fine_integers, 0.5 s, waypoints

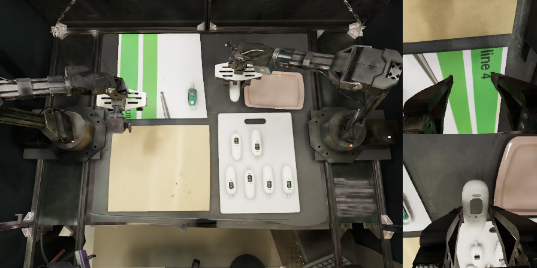R 168 -103 68, -1 -1 -100, -1 -100 1, 37. L 77 257 92, -1 -1 -100, 0 100 -1, 56. Camera -218 16 986, 22 0 -98, 0 -100 0
16808,-10280,6832,31308,-199,-181,3660,7652,25740,9211,41,-31319,176,5565

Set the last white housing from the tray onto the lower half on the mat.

15564,379,7528,31426,211,-124,3076,7742,25710,9219,85,-31313,123,5630
